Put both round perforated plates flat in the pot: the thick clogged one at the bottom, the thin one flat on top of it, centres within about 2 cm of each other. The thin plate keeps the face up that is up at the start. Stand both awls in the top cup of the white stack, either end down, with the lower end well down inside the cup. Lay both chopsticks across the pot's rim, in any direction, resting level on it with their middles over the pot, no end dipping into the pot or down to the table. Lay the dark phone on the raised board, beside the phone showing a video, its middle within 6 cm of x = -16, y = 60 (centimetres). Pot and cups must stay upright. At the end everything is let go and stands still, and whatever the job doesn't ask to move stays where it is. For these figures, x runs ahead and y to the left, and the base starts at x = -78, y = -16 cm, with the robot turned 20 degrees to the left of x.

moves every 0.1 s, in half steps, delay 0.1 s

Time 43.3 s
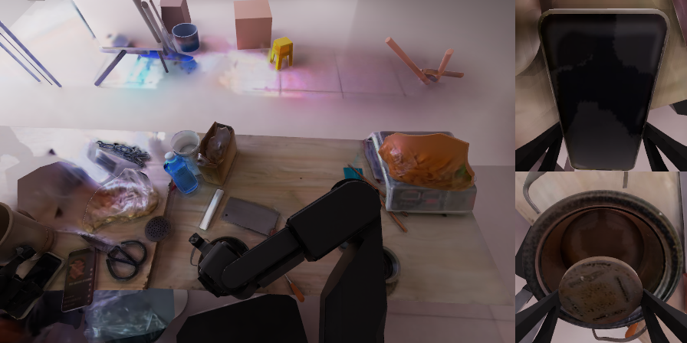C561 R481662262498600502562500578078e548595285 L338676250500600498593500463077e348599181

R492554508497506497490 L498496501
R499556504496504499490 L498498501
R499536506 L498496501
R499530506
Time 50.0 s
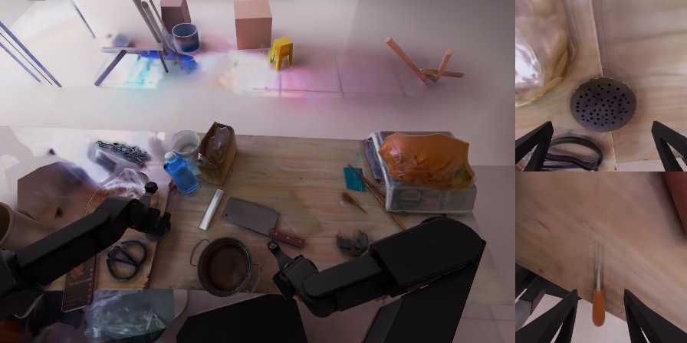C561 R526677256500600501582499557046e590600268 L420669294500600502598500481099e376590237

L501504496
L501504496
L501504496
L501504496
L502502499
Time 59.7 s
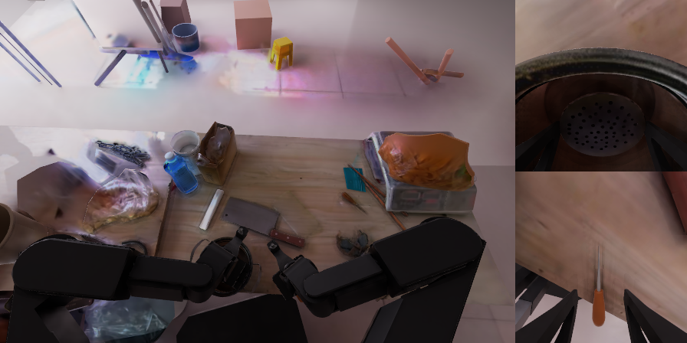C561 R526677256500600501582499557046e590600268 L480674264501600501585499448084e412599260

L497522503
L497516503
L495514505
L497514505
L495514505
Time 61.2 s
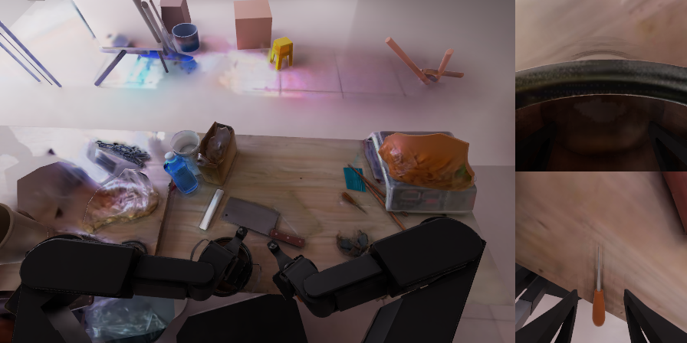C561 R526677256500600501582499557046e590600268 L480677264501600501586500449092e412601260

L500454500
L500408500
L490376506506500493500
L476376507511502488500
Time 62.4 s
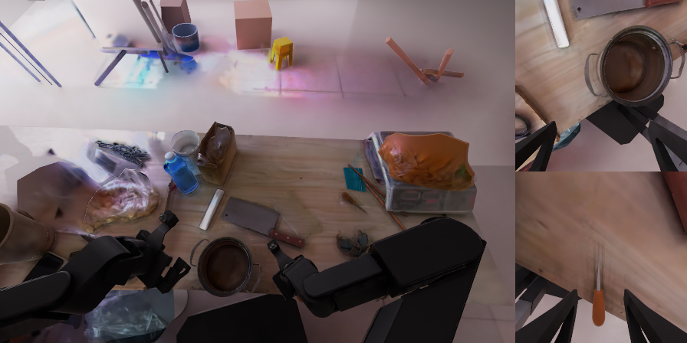C561 R526677256500600501582499557046e590600268 L450637265533594511582478446092e367591225

L403424501511496470500
L399424509509492469500
L432456508505492481500
L471480508502492492500
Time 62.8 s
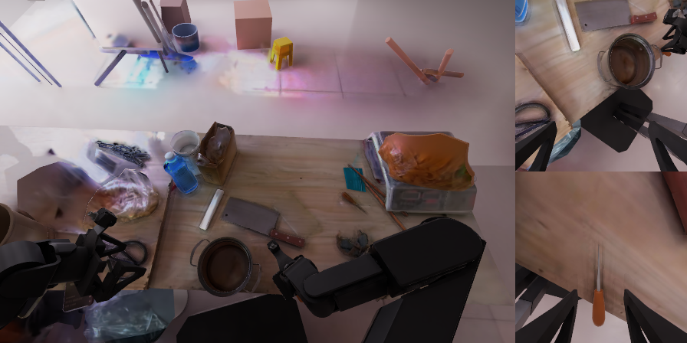C561 R526677256500600501582499557046e590600268 L433624265549585518577467445092e354595204

L502496499
L505496495
L505496495
L505496495
L505496495
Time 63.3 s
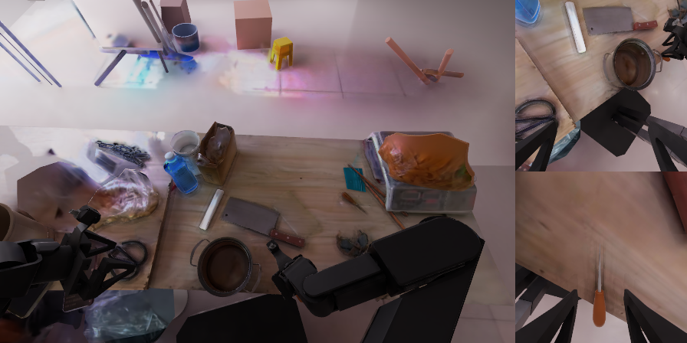C561 R526677256500600501582499558046e590600268 L430623265550584519577466447092e352596200

L505498497
hold
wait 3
R500506500500502500485
R498512500500502500485
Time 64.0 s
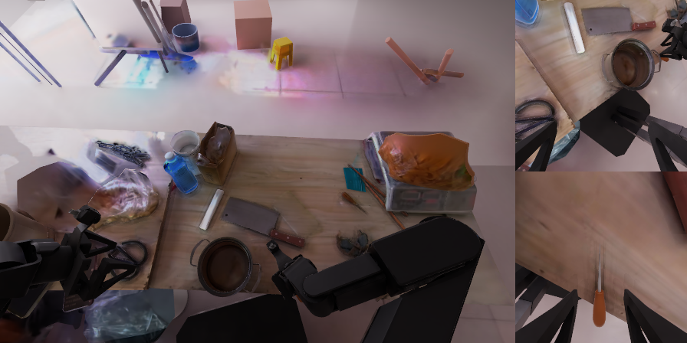C561 R526677256500600502582499558043e590600268 L430622265550584519577466446092e352596200

R499514498498502500492
R497520495496502499493
R497522495496502499493
R497520495
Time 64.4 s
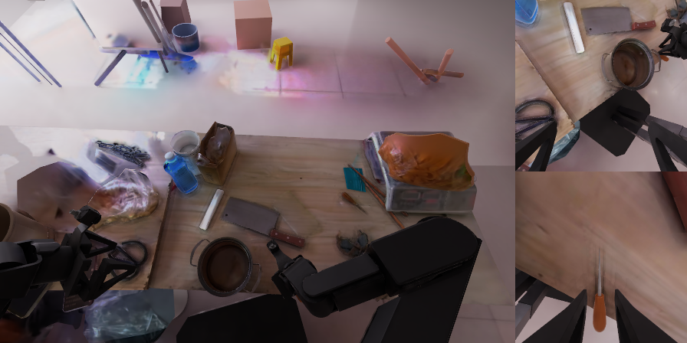C561 R525679256499600502582499557025e589601269 L431622265550584519577466446092e352596200

R498520500
R499522504
R500524500
R502524500
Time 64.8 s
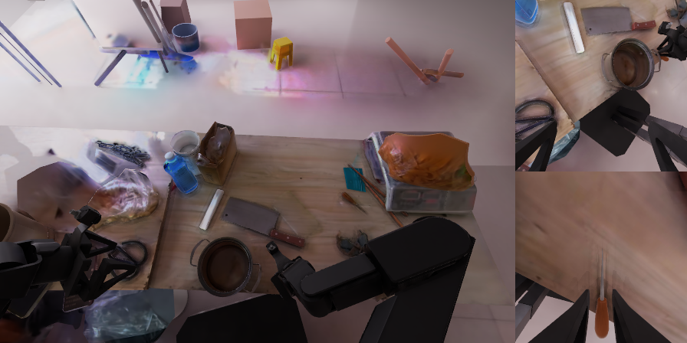C561 R525681256499600501582500557022e589603270 L431622265550584519577466446092e352596200

R500524500
R500520502
R500520502
R500522502
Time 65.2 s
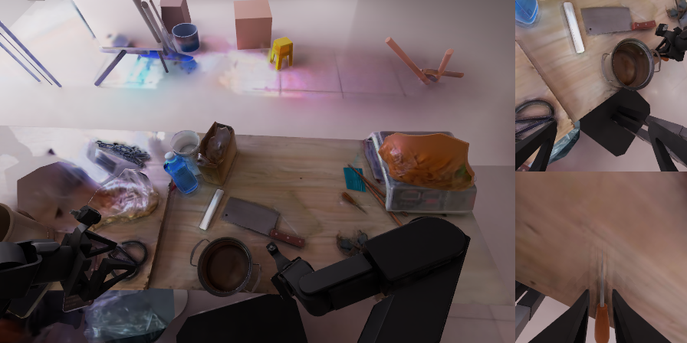C561 R525684256499600501582500557022e588605270 L431622265550584519577466446092e352596200

R502524500
R502524500
R501524502
R500500500500500500500
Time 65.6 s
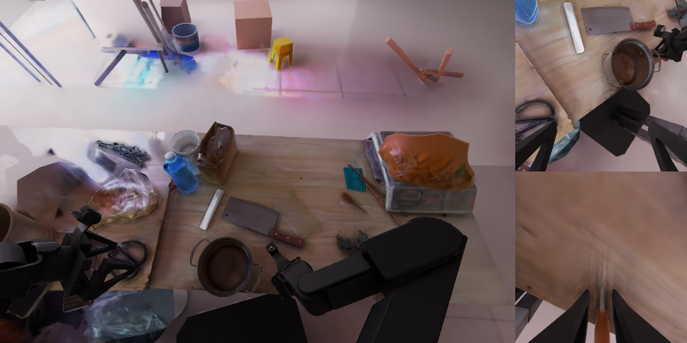C561 R525685256499600501582500557022e588606270 L431622265550584519577466446092e352596200

R500500500
R500500500
hold
R500500502500500500478
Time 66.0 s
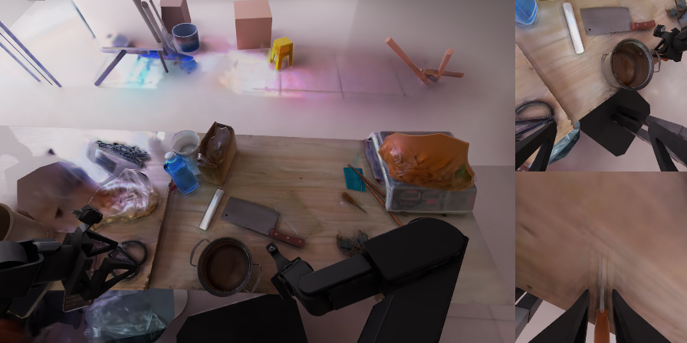C561 R525685256499600501582500557022e589606270 L431622265550584519577466446092e353596201

R500502502500500500478
R500502502500500500490
hold
hold
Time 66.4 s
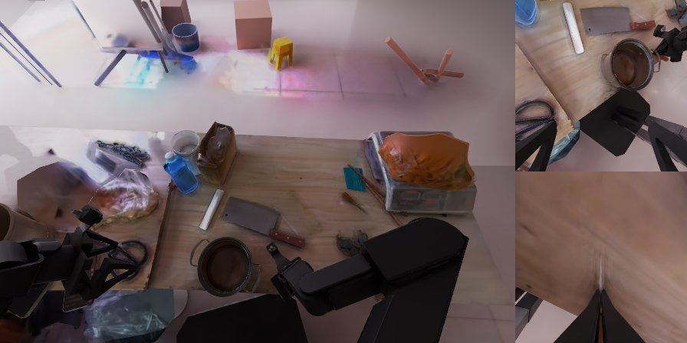C561 R525685255499600501582500557001e589605270 L431622265550584519577466446092e353596201

hold
R492462515499498504499
R485424527499494506499
R472420563505496512499
R468444575505494514499
R470464575499496512499
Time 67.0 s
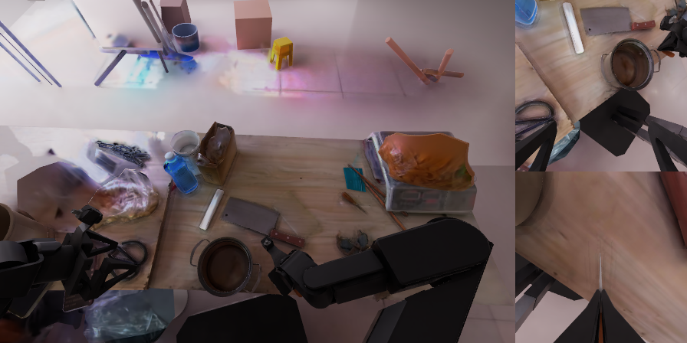C561 R521675259494600498577506564001e591597267 L431622265550584519577466446092e353596201

R470462581501498513499
R470460583501498513499
R471458579501496513499
R467456576501496515499
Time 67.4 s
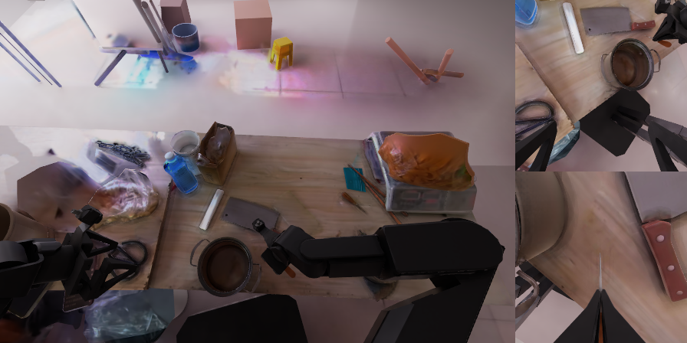C561 R515669271487599494570513570001e592594265 L431622265550584519577466446092e353596201

R465456576499496514499
R463458577499494512499e487502511
R461456577499492512499e480502516
R460458575499494514499
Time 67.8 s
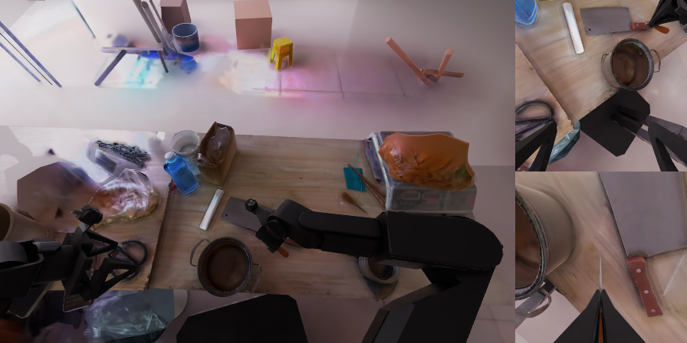C561 R509661283479597491563520575001e591593266 L431622265550584519577466446092e353596201

R465470570495494513499
R461470567497494514499
R461470569501496515499
R461470559501496515499
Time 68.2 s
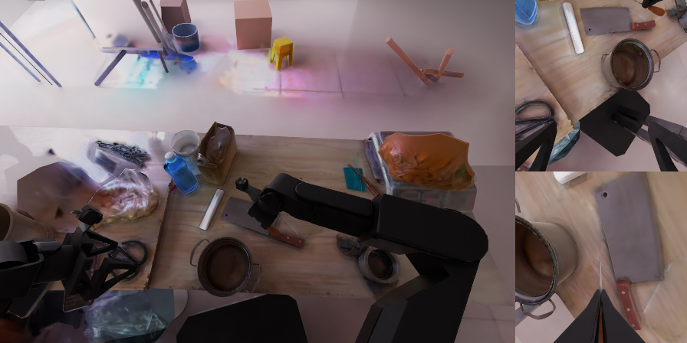C561 R502654295472595489555525579001e586593269 L431622265550584519577466446092e353596201

R474482539498500510499
R478488532500500508499
R477488527500498508499
R475486527502500507499e479492511
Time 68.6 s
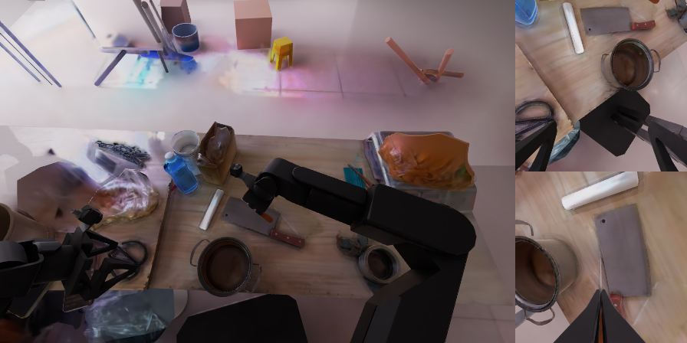C561 R497649303466594490551527581001e583593271 L431622265550584519577466446092e353596201

R478488523502500507499e482490508
R486488517
R489486520501500504499
R488484518
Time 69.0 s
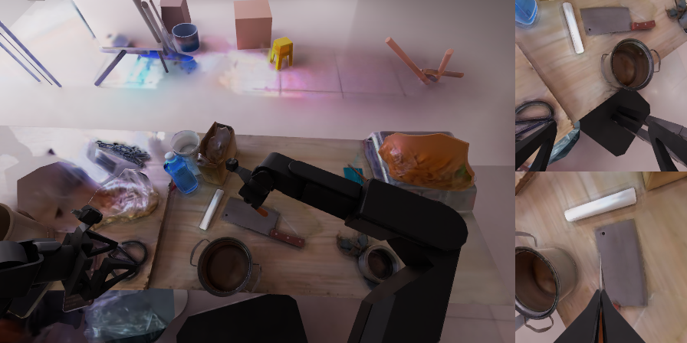C561 R494648306463592491549528583001e580592273 L431622265550584519577466446092e353596201

R486482515503500505499
R484482515503500505499
R486482515503500505499
R489484512
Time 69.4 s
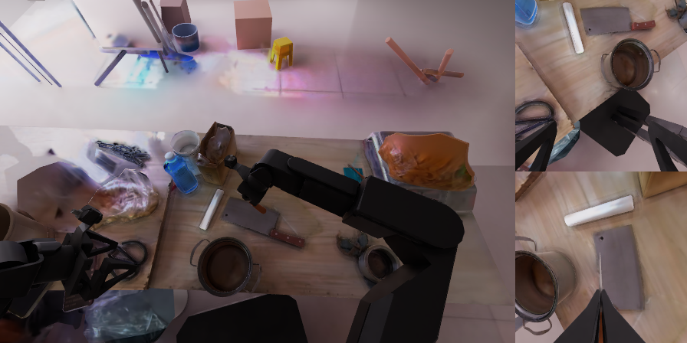C561 R492648308462592491548528583001e579592274 L431622265550584519577466446092e353596201

R492486506
R495486505
R495486505
R495486505
R495486505
R495488503
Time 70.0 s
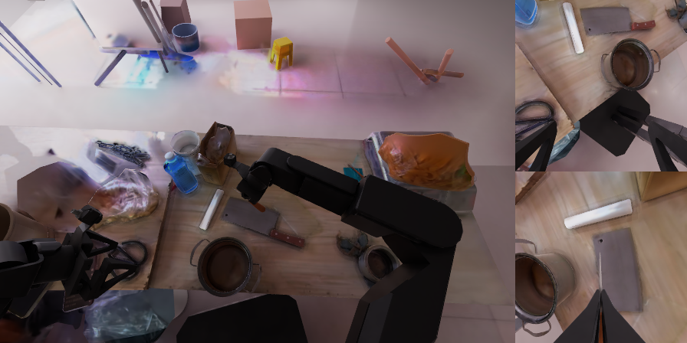C561 R492647309461592492548528583001e578592274 L431622265550584519577466446092e353596201

R496492501
R496496501
hold
hold
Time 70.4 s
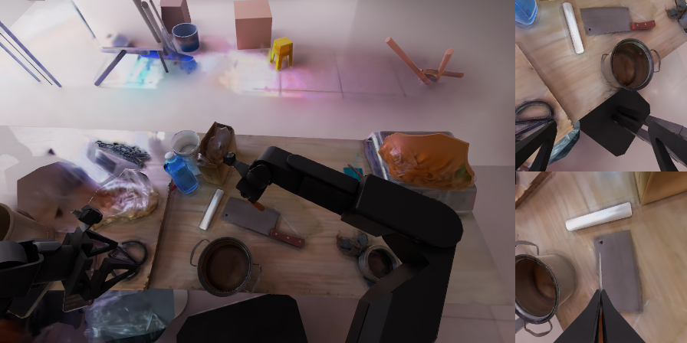C561 R491646310461592492548528583001e578592274 L431622265550584519577466446092e353596201

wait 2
R481486518506500508499
R462474538515498514499
R453468548521498515499
R455470551521498515499
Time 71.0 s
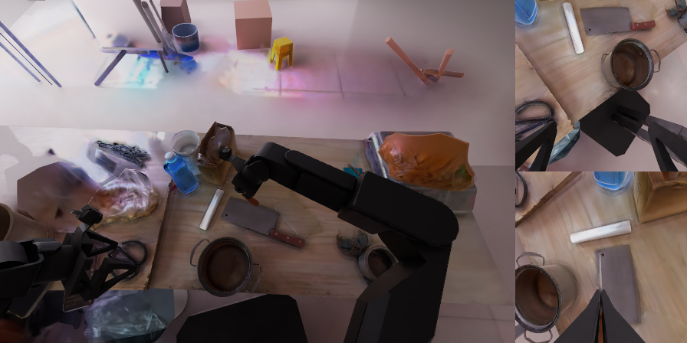C561 R486642314453588497545526585001e576591275 L431622265550584519577466446092e353596201

R459472552519500515499
R460474554519500515499
R457478549517498514499
R457480551517500514499
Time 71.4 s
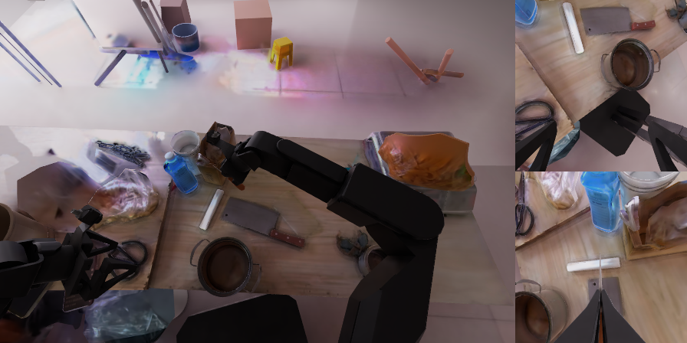C561 R476634323443581509540519590001e571591278 L431622265550584519577466446092e353596201

R458482554517500514499e469522519
R459486552517500514499e469528519
R457492551515502516499
R459496550513500513499
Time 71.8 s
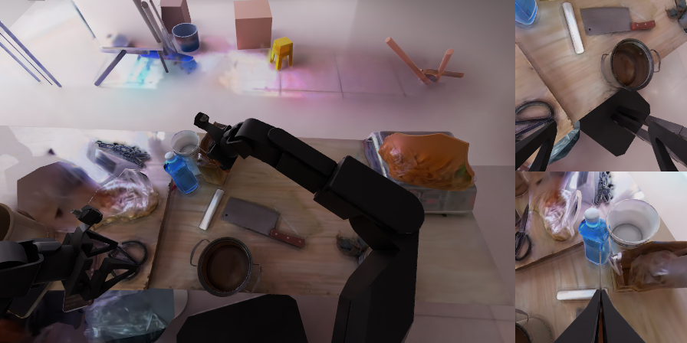C561 R467625333433571519537510592001e564592280 L431622265550584519577466446092e353596201

R457494549513500513499
R456496553513502513499
R455504549511502513499
R451508548509502513499
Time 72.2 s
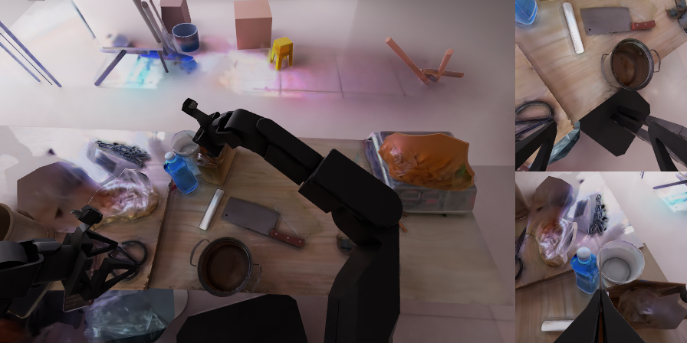C561 R457619341424560526535502594001e556593283 L431622265550584519577466446092e353596201

R450516546506502510499
R446518545504504509499
R444522544502504509499e429532514
R443526542500502508499e423534512
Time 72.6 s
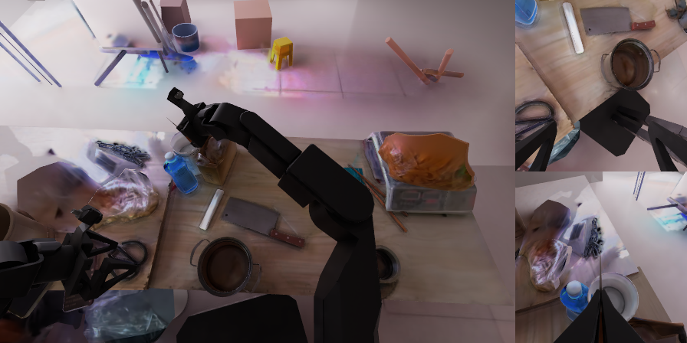C561 R445616349419551530534499594001e544594285 L431622265550584519577466446092e353596201

R449534539498504510499
R460544538499506506499
R483562527
R497578520
